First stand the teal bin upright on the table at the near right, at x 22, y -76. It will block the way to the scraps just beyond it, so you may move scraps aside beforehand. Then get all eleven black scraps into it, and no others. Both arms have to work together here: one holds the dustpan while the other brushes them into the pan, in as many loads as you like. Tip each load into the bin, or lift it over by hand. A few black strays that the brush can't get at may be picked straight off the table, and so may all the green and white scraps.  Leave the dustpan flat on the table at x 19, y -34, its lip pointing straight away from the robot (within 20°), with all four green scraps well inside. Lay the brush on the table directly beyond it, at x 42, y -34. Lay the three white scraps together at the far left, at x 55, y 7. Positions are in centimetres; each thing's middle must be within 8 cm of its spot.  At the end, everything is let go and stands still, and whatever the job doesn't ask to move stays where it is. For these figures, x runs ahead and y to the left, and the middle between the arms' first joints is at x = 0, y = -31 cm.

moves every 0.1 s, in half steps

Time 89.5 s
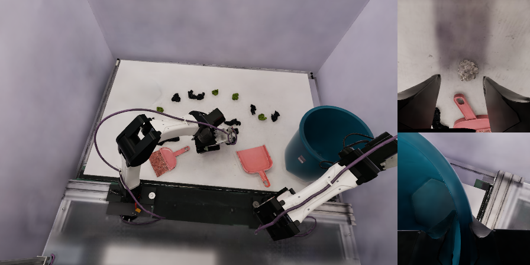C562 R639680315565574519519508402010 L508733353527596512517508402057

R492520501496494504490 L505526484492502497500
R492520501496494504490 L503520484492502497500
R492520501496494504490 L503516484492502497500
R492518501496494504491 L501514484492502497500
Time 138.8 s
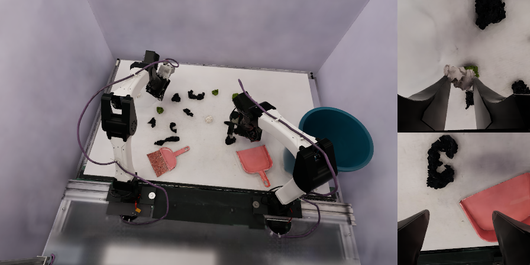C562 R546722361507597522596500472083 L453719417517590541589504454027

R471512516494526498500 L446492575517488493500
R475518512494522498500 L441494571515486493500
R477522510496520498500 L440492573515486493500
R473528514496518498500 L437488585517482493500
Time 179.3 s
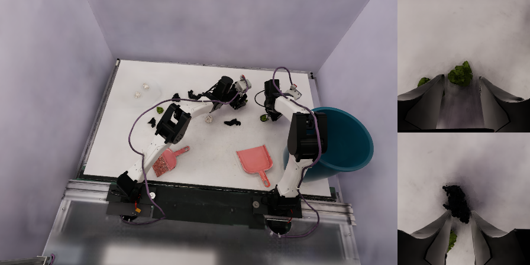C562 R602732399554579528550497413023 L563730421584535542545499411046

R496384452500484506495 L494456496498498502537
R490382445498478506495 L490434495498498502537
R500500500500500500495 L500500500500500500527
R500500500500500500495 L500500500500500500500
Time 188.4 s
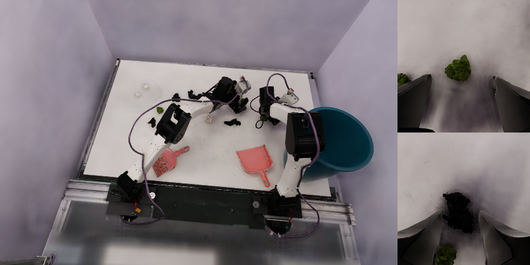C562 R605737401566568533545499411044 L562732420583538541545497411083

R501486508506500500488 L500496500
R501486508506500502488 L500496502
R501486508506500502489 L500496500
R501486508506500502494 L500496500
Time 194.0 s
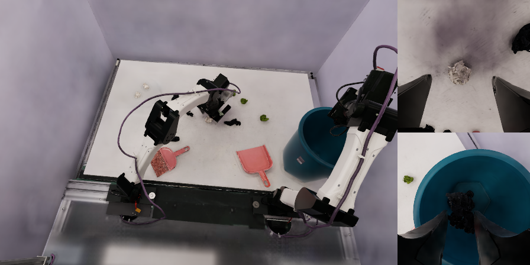C562 R621655350544575549575499434032 L518733395520594526576502435083

R531558465480490522500 L486514497498494506500
R518578478474486526500 L486508497498494506500
R506578496476484526500 L488504497500494506500
R499584508476486526500 L486504497498494506500
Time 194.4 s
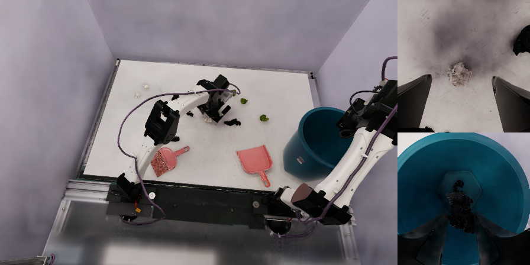C562 R625662343539582541575497434032 L518734395520594526576502435083

R495578516480488524500 L486504497498494506500
R495576516482490524500 L484506497498494506500
R497568518486492521500 L486506495498494506500
R497556518489492519500 L486506495498494506500
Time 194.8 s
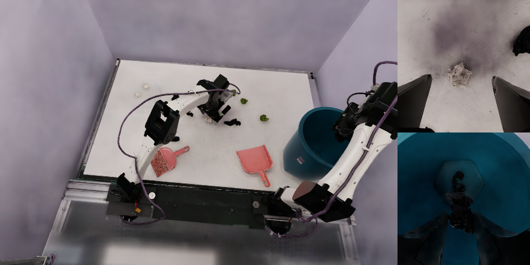C562 R625670342533588534576496435032 L518734395520594527576502435083

R497550516491494517500 L486506495498494506500
R497546518493494515500 L484504495498494506500
R497544518493496515500 L484504495498494506500
R497544518495496514500 L484504495499494508500
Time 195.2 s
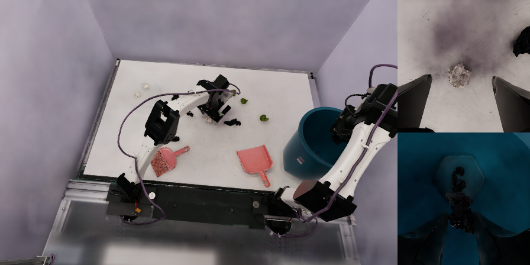C562 R624674342531590531576496436032 L518734395520594527576502435083

R500544520495496514500 L486504495498494506500
R497540518497498514500 L486504495498494506500
R493532517499500512500 L484502495498494506500
R495526516499500510500 L484504495498494506500
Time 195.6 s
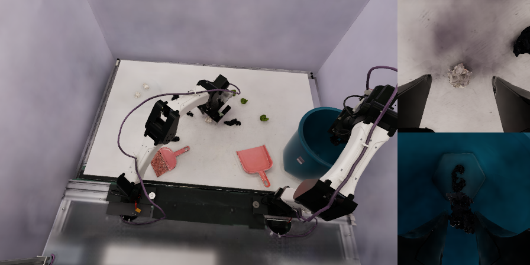C562 R624677341529591529577496436032 L518734395520594527576502435083

R495524516499498510500 L486502495498494506500
R497522516501500510500 L486502495498494506500
R495520516501500510500 L486502495498494506500
R495522516501500510500 L484502495498494506500
R495522516501500512500 L484502495498494506500
R495522516501500512500 L486502495498494506500
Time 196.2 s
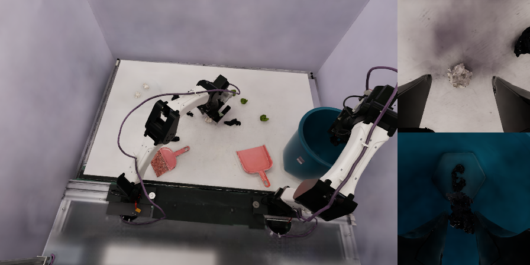C562 R624677341529591529577496436032 L518734395520594527576503435083

R495520516501500510500 L488502495498496506500
R495520516501500510500 L488500495498496506500
R497520516501500510500 L488500495498496506500
R495520516501500510500 L488500495498496506500
R495520516501500510500 L488500495498496506500
R495520516501500510500 L488500495498496506500
R495520516501500510500 L488500495498496506500
R495520516501500510500 L490500495498496504500
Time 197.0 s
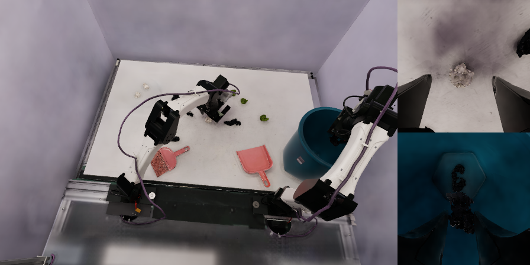C562 R624677342529591529576496435032 L517735395518594527577504436083

R497520516501500510500 L492500495
R497516514501498508500 L494500496
R497510510500498506500 L496500494
R496504506 L496500494
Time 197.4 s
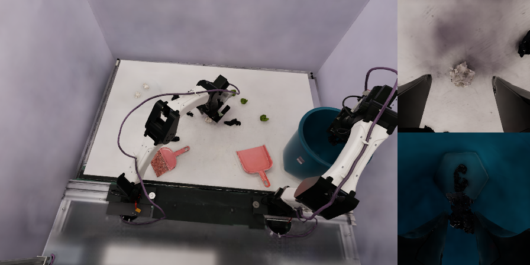C562 R624679343527592529576498435032 L517735395517595528578504437083

R498502504 L496500494
R496502504 L496500496
R498502504 L496500496
R498502504 L496500496
R498502504 L496500496
R498502504 L498500496
R498502504 L498500496
R498502504 L498500496
L496500496
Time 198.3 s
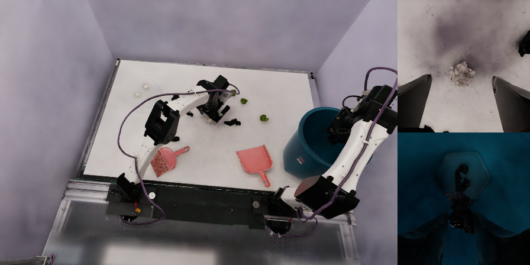C562 R623680343526592529576499436032 L517735395517595527578504437083

L496500496
L496500496
L496500496
L498500496
hold
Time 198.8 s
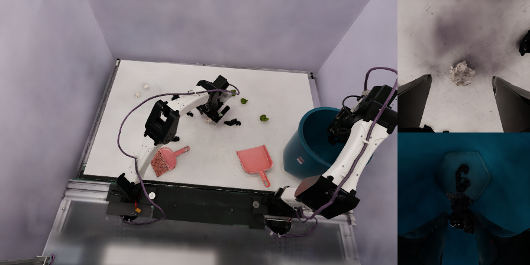C562 R623680343525592529577499436032 L516735395517595527578504437083

L498500498498500502500
L498502498
L496506496496500502500
L498508498496500502500
L498506498
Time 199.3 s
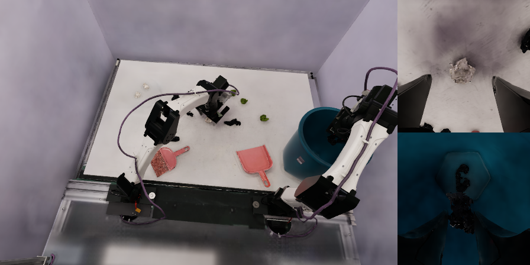C562 R623680343525592529577499436032 L516735394516595526578504437083

L502506500
L504502504
L506500506502500498500
L509498507
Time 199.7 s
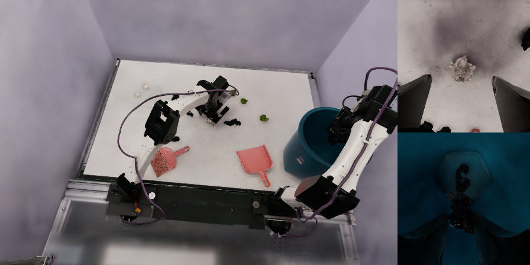C562 R623680343525592529577499436032 L515735393515596525578504437083

L511498509
L509498509
L509498509
L509498509
L509498509
L509498509
L509500509
L506504506
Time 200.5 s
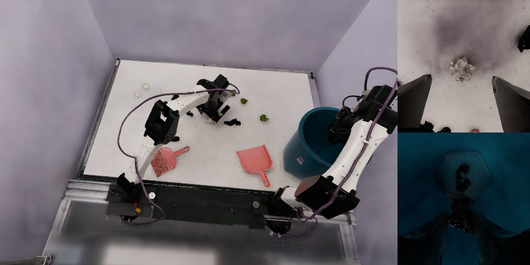C562 R623680343525592529577499436032 L516733395516595527578504437083

L502508502
L500512498
L500514498
L500514498
L498514498
L498514498
L498508498500502500494
L500502498500502500494
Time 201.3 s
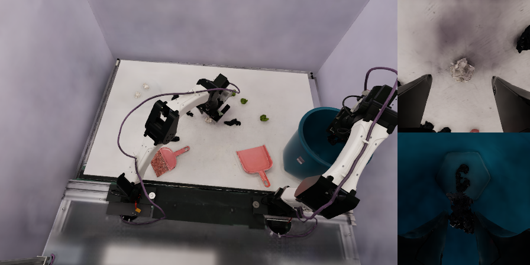C562 R623680343525592529577499436032 L516733395517595527578504437080

L500498498498502502488
L498490498498502500488
L498490498498502500488
L498498496498502502488
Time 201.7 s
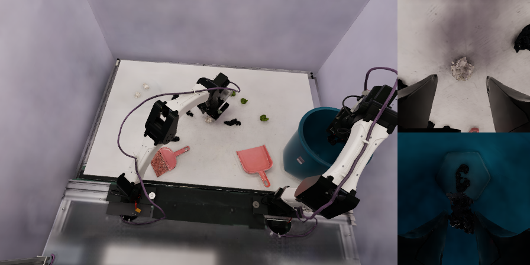C562 R623680343525592529577499436032 L517731395517595527578504437064

L498502494498502502488
L500502496498502502488
L498502498498500500488
L498502498498500500488
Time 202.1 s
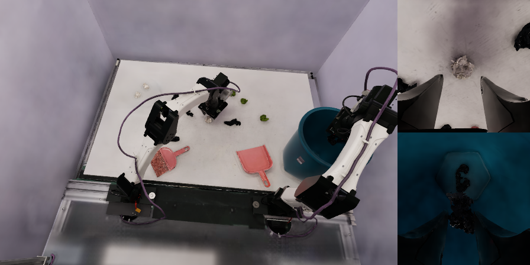C562 R623680343525592529577499436032 L517731395517595527578504437047

L498504498498502502488
L500504496498502502488
L500504496498502502488
L498506498498502502489
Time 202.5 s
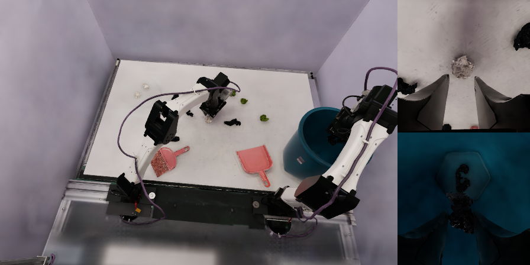C562 R623680343525592529577499436032 L517731395517595527578504437031

L498508498498500502493
L498508498
L498508498
L498508498
L498508498
L498508498
L498508498
L498508498498500500495
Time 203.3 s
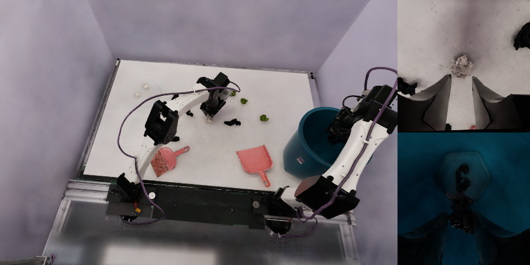C562 R623680343525592529577499436032 L517730395517595527578504437026

L498508498498500500495
L498508498498502500495
L500508498498502500495
L500508496498502500495
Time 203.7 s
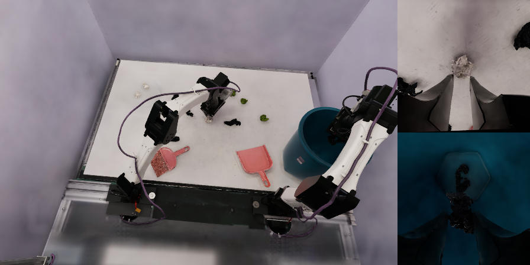C562 R623680343525592529577499436032 L517730395517595527578504437019

L500508496498502500495
L500508496498502500495
L500508498498502500495
L500508496498502500495
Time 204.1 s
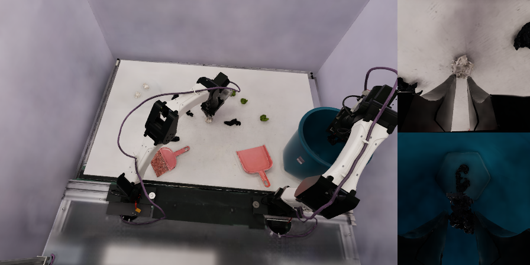C562 R623680343525592529577499436032 L517730395517595527578504437012

L500508498498502500495
L500508498500502502495
L498508498500502502495
L500508498498502500495
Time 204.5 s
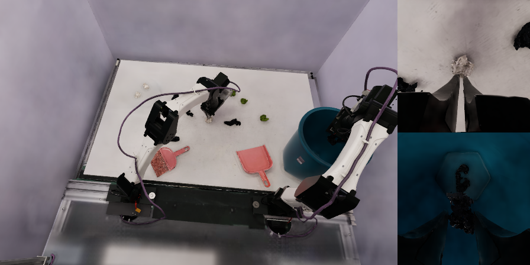C562 R623680343525592529577499436032 L517730395517595527578504437002

L498508498
L498508498
L500508496
L500508496
L500506498
L498508498
L498508498
L500508496
L500508496
L500508496
L498508498
L500508498
L500508498
L500508498
L500506498
L498508498
L498508498
R500500500500500500525 L500498498
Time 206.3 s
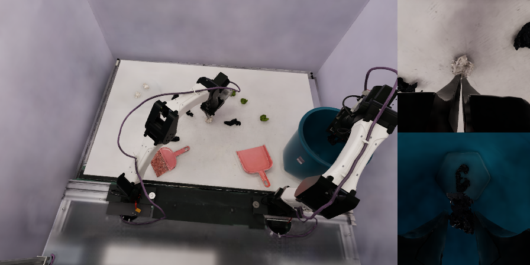C562 R623680343525592529577499436035 L517730395517595527578504437000

R500498500500500500525 L500492496
R500496500500500500519 L500468496500502502540
R500496500 L500446498500502502540
R500486498504500498500 L500440498500500500540
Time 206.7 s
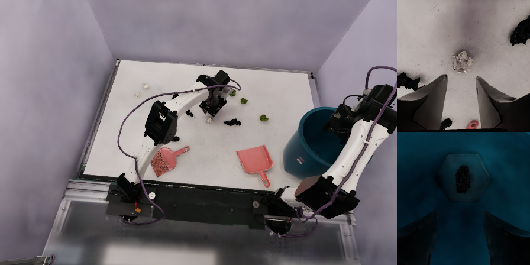C562 R624679344526592530577499436056 L517725396518594528578504437039

R498480498506500498500 L496452494498500500528
R498452498513500491500 L487492487494502504524
R496426496521500484500 L485512485493502507514
R494434494519500486500 L491514491
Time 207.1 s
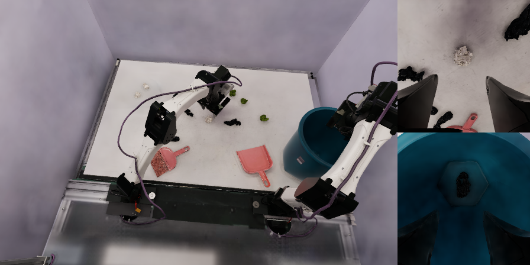C562 R625671346531588536577500436057 L517721395518594528578504437065

R481428489523496484500 L493516491
R471428490523492484500 L493516491
R473442492517490489500 L495514492
R450452500517480491500 L498508498
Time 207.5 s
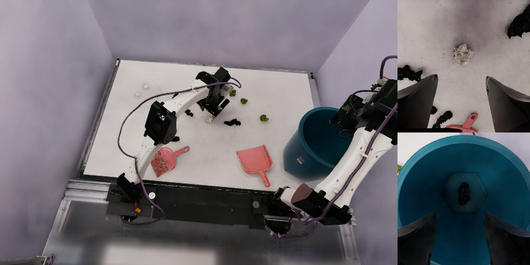C562 R623660346537580547578501437057 L516723394516595526578504437065

R430468502514470495500
R406484506508458497500
R396494504506452498500
R416504501502460500500
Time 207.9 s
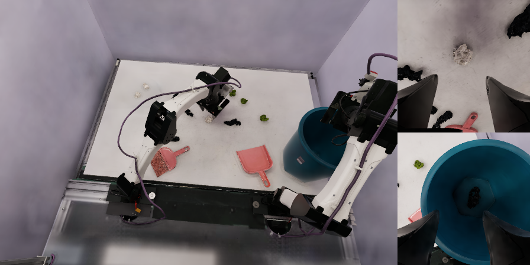C562 R610654348530574560588502453057 L516723394516595526578504437065

R418514501500460502500
R418520503496460502500
R424524506494464502500
R418520507496460500500 L502496502
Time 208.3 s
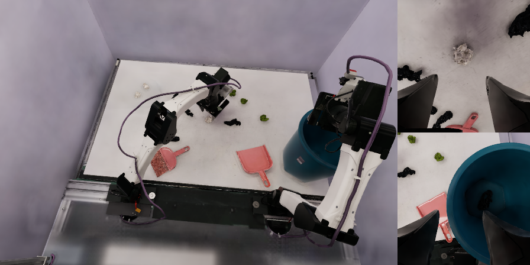C562 R597653349518573566596503471057 L516724394516595526577504437065

R418520503498462500500 L502496502
R428518502498466500500
R426516504500466498500 L500496502
R424516508502466498500 L500496502
